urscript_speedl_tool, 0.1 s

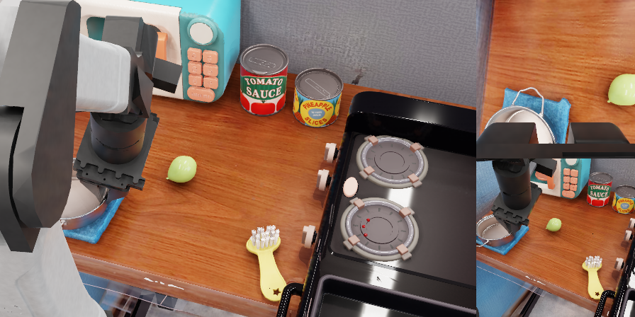R -163 623 501, -19 90 40, 95 27 -15, 5. Camera 659, 0 74 67, 100 0 0

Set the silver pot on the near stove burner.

speedl(in_tool([0.051, 0.031, -0.186, 0.00, 0.17, 0.08]), a=5)
rq_move(255)
